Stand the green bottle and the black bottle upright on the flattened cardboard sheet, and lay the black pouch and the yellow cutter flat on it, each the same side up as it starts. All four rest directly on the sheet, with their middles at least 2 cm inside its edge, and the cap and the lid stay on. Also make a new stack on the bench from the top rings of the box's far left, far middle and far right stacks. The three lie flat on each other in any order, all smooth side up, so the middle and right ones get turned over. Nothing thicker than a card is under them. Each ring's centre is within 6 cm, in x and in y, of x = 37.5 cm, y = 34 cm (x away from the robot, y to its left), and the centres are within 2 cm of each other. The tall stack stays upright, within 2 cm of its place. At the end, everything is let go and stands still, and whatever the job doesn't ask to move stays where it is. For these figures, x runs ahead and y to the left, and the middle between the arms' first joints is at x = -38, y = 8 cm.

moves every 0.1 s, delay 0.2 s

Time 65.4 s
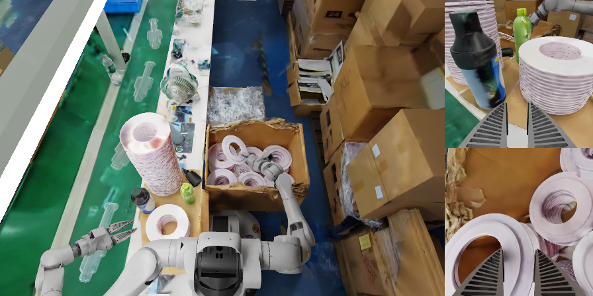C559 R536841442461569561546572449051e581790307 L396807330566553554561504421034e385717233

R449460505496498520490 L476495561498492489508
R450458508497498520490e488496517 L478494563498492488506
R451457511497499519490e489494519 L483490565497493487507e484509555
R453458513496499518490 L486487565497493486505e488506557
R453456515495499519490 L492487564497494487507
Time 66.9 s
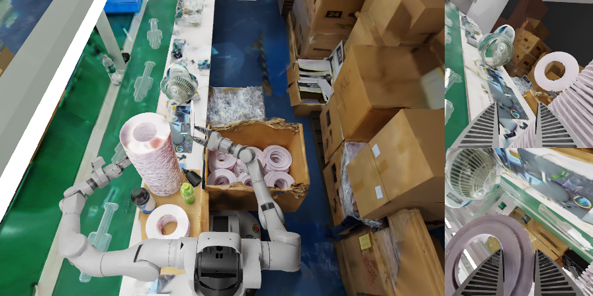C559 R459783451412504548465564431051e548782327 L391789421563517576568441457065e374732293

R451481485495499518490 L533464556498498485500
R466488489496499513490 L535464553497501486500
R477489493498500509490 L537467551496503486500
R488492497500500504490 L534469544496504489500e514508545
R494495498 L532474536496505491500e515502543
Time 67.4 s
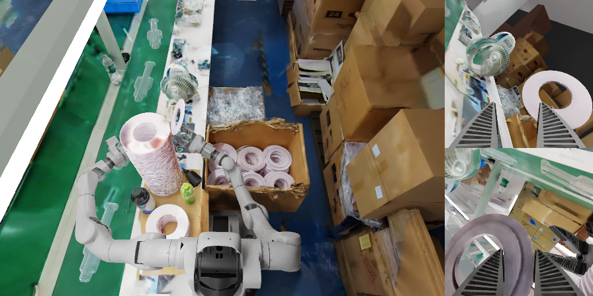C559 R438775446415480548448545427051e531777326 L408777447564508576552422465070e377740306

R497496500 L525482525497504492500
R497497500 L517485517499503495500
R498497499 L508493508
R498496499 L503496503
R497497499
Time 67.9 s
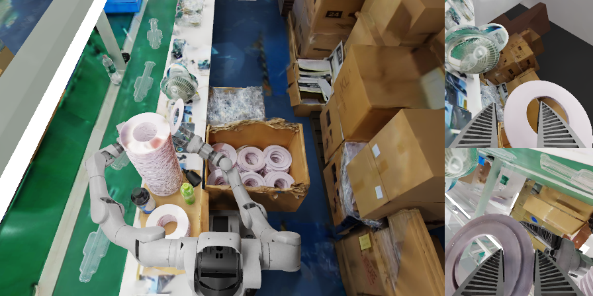C559 R436774446415479548447544427051e530776326 L420770460569505572540414467070e384741323

R497499499
R497499499
R497499499
R497499499
R498499499
R498499499
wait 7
L509503506500499500500
L519507511501498500500
L525508512
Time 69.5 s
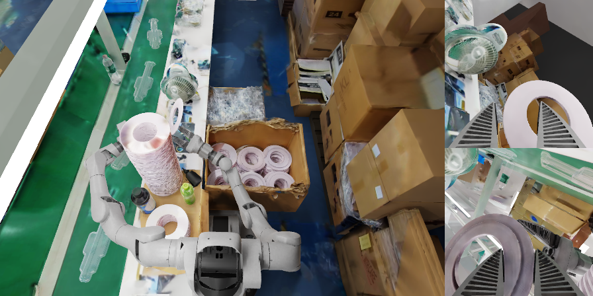C559 R436773445415478548447544427051e530776326 L421770461569505572540414468070e384741324

L527512511501499500500
L520508507
L514506503
L506502502500499500493
L502498501501499499493
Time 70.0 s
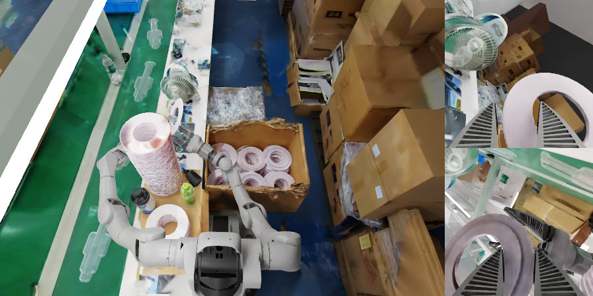C559 R436773445415478548447544427051e530776326 L432775465568505573541415467070e386748324

L499497501501500499485
L499498501500500500485
L499499501500500500485
L499499500500500500485
L499498500500500500493
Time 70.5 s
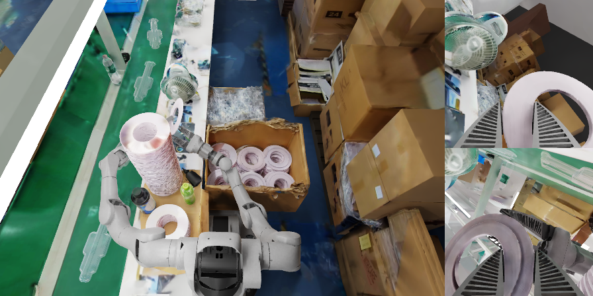C559 R436773445415478548447544427051e530776326 L433775466568504573541415467052e387749324

L499499500500500500493
L500499500500500500493
hold
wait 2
R499501500500500500516
R500501500500500500516
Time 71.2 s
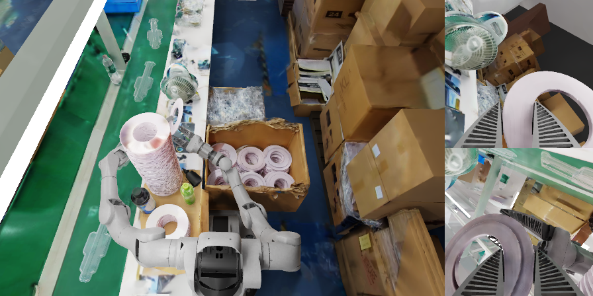C559 R436773445415478548447544427051e530776326 L433775466568504573540415467052e387749324

R500500500500500500512
R500498499
hold
hold
R499503500
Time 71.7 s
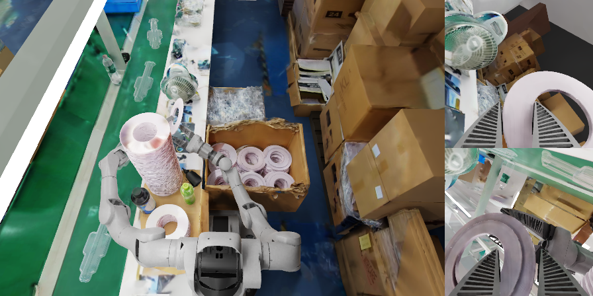C559 R436772445415478548447544427065e530776326 L433775466568504573541415467052e387749324

R509509501499500500507
R520514502500500500507
R534517501500500499500
R542519498500500498500
R550527501501501492500 L498508506499500505490
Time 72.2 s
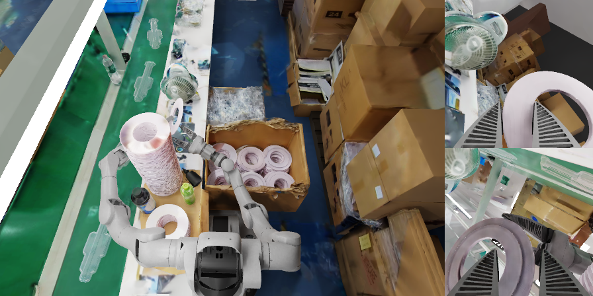C559 R440776445415478548447543427070e532777326 L433775466568504573541415467052e387748324

R554533505501501486500e522513493 L497517512498501510490
R557536511501501482500e522509497 L494525519497503517490
R553536510501501480500 L493527525496505522490
R556535510501503479500 L489522523498505523490
R559535509501503479500 L488515519501505523490
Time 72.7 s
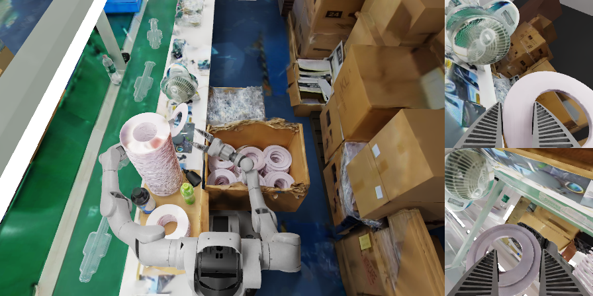C559 R465790447413495548457554428071e543783324 L432788470568522570556423470052e390743331

R559536507500503480500 L486520510503506524490
R560535507500504480500 L485522504503506524490
R559535505501505480500 L482526498503506524490
R560535503501505480500e539505489 L480529493504507525490
R560535502500505480500e541504489 L481534491503507523490
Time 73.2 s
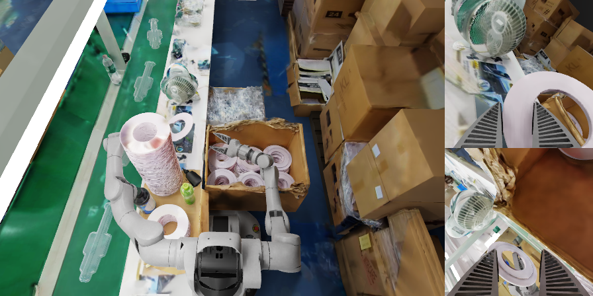C559 R493806450419526553476568430071e558787321 L424803475559550564580454462052e396732343

R563534503500506479500 L483537491502506520490
R561533502500505479500 L489535495501503513490
R558534499500504480500 L495534497501502507490
R559534499499505480500e532496490 L499526498500501503490
R559534499499505480500e532495491 L501519498
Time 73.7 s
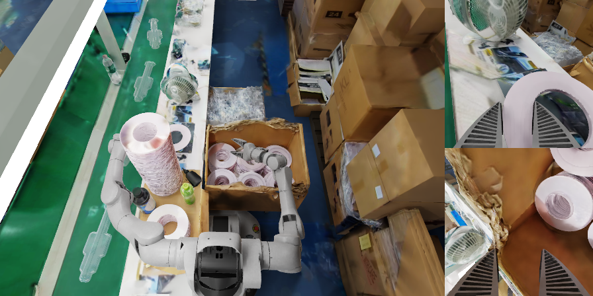C559 R523823451438551559495573432071e573788316 L416819472546564562587483453052e393735340

R565531502500505480500 L501511499
R561531500499504480500 L501507499
R559531499498504480500 L502504499500501500515
R559530499498504481500 L502503499500501500515
R560529498497503480500e518492500 L501502500500501501510
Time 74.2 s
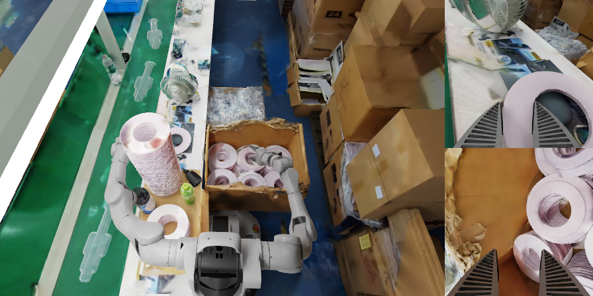C559 R552840450465570562516569430071e585786312 L416825472545564562587484453053e395737341

R561529499497503480500e516491503 L501502499
R565524501498504480500 L501489499e495501494
R562524499498504480500 L500476499
R561525497497504479500 L494472489
R561525495496505479500 L487469482
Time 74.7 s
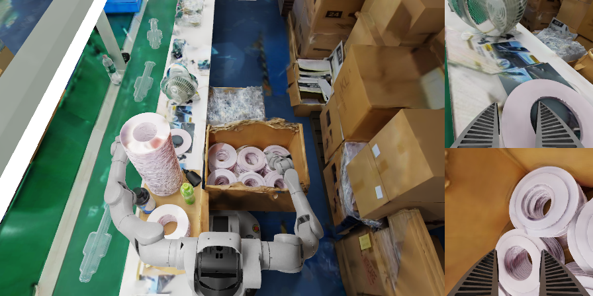C559 R581856447495581558535556425071e590784312 L417821472545564562587485453064e394737340

R553520495497505482500 L485477483
R544516496498504485500 L487487485
R531511497498502490500 L492495492
R521506499499502494500 L496500497
R511501502500501496500 L499502499
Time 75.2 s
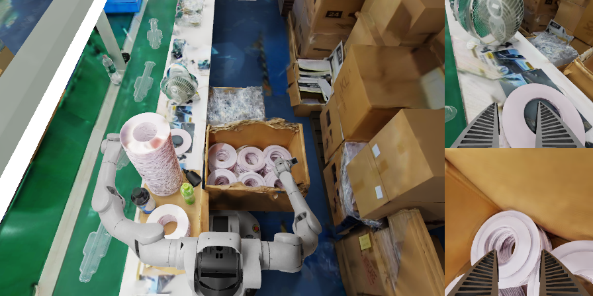C559 R607868443525582552546538419071e589783314 L413809466545564562587485452064e387733332

R503499502 L499502499
R501498502 L499502499
R501498502
R501498501
R502499501
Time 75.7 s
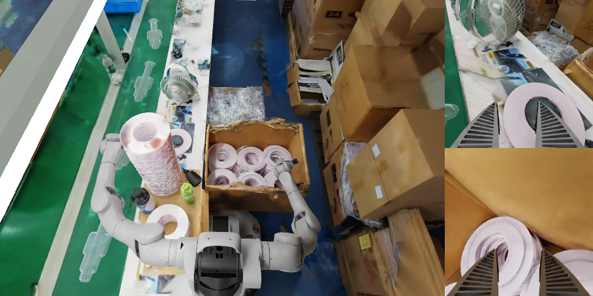C559 R611869443529581551546535419071e588783316 L412809465545564562587485452064e386733331

R502499501
R502499501
R501499501
R501499501
R501499501
R502498501
R502498501
R501499501
hold
R501499501
R501499501
R501499501
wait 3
R505509505
R508518509501500499500
R508524512
R508529513
R504524509500499500500
R499518505
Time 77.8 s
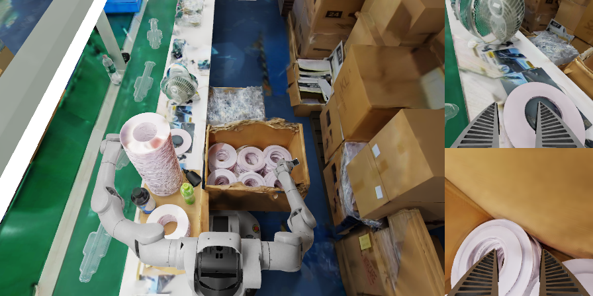C559 R615877447531580552546535419071e584783320 L412809465545564562587485452064e386733331

R497514502
R497511501
R497506501500500500493
R497502500500500500493
R497500500500500500486
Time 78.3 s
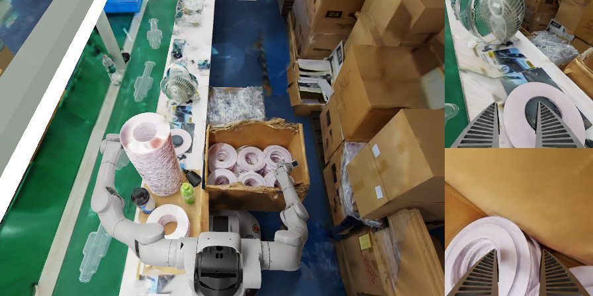C559 R616885449531579552547535419069e577781327 L412809465545564562587485452064e386733331

R499500500500500500486
R500501499500500500486
R500501499500500500486
R500501499500500500493
R500501498500500500493
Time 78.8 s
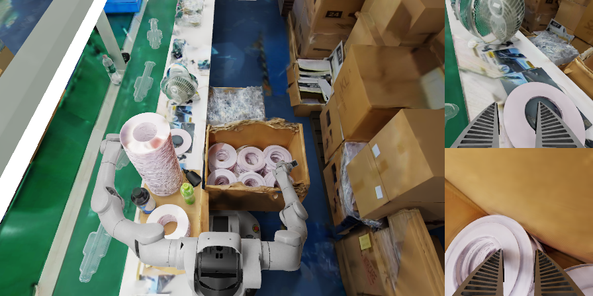C559 R616885449531579553547535419051e576781327 L412809465545564562587485452064e386733331

R500501498500500500493
R501501498
R502501498
R502501498
R502501498
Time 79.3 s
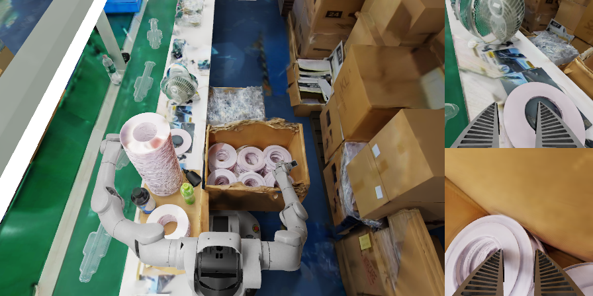C559 R615885449531579553547536419051e576781327 L412809465545564562587485452064e386733331

R502501499
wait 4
R499499499
R499498499
R500496500
R500494501
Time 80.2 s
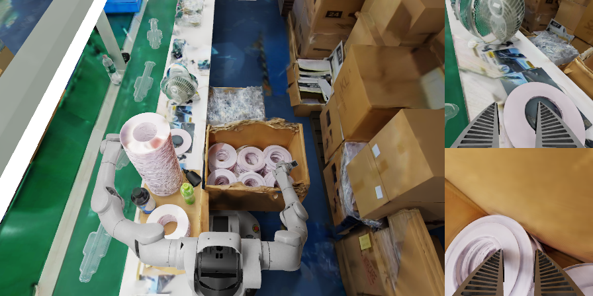C559 R615884449531579553547535419051e577781326 L412809465545564562587485452064e386733331

R499496501
hold
hold
hold
hold
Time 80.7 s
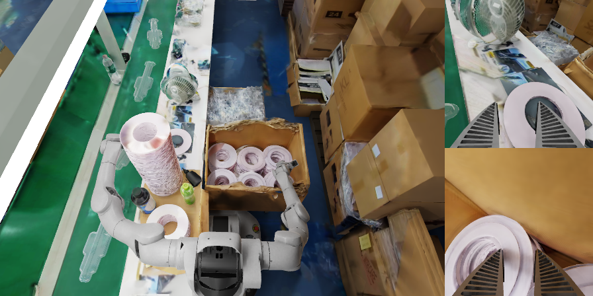C559 R616883449531579553547535419051e579782325 L412809465545564562587485452064e386733331

hold
R500489501
R500478501
R496473499500499502490
R491473496499499503490
R474475491499498509490
R457476487499497516490
R447481483498496519490
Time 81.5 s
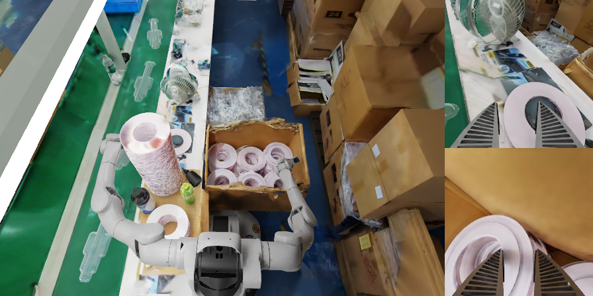C559 R612871449527581553545538419051e586782320 L412809465545564562587485452064e386733331

R442485481498496521490
R440485481499496521490
R441483481500497519490
R441480482501497518490
R441478483502497518490
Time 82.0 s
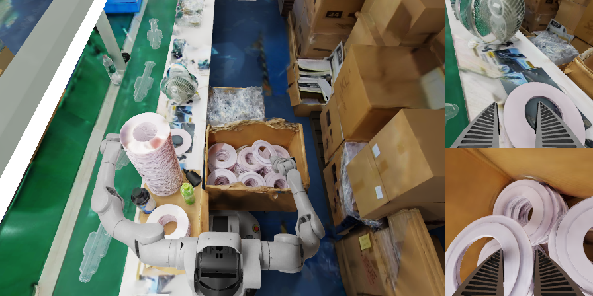C559 R584859442494585553532552421051e592783311 L412809465545564562587485452064e386733331

R441475485503498518490
R441473486504498518490
R443470490505499518490e501505483
R444469493504499518490e500504486
R447468497504499518490
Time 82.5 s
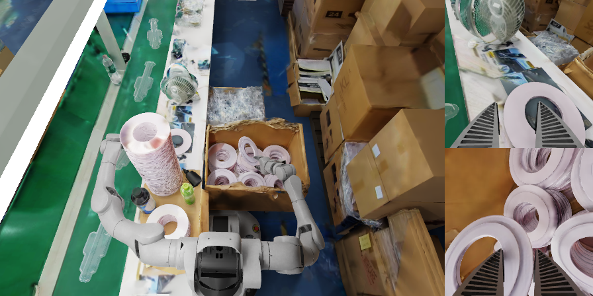C559 R554845436465574558515565426051e590787302 L412809465545564562587485452064e386733331

R446466500505499519490
R444465500505498520490
R443464501505497520490
R444463503504498520490e480507502
R444462504504498520490
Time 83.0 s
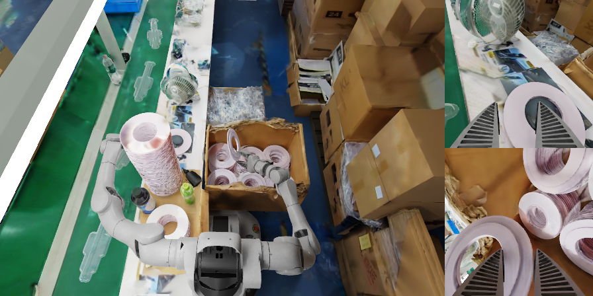C559 R526827436442552562493573432051e585791298 L412809465545564562587485452064e386733331

R443461505504498520490 L506487497500499494500
R443459506504499521490 L512474493499498488500
R444458506503499521490 L518459488498498482500
R444458505502499521490e452505507 L523449485498497477500
R445457506501499521490e446502506 L524447487497497475500
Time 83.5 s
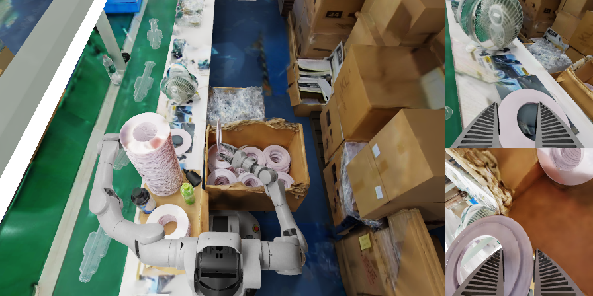C559 R499809439427524563468570437050e572794300 L415801464551559562585474454064e385732329

R443455506501500521490 L523453489495498476500
R445454507500501521490 L524453499493498475506
R445454506499500522490 L525453507493499475506e511498521
R447454507499500522490e447486509 L524455512494499477505e514493526
R447453506499500521490e447482509 L523463512493500480500
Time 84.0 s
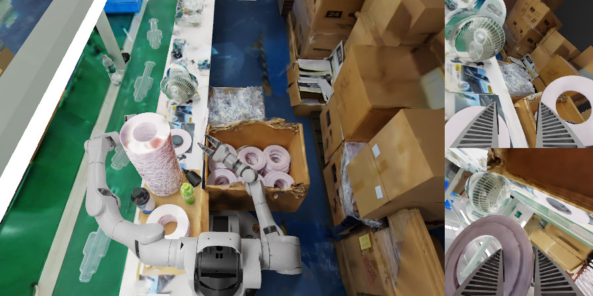C559 R472789443423496564444555437050e550793304 L427776460570538561567436463068e384730328

R451456505499501519490 L516471510495501486500
R458462504500500516490 L511475509498500491500
R470472502500500512490 L506486505500500495500
R479479501500500508490 L504494501
R488487500500500504490 L502498501
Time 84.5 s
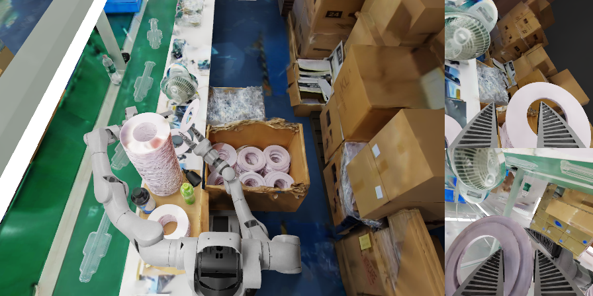C559 R451771447429474566429533438050e531787309 L434762464577525559549418470071e390725338

R494492499 L502498501
R497495499 L502498501
R498496499 L502499500
R498496499 L502499500
R498497499 L501498501
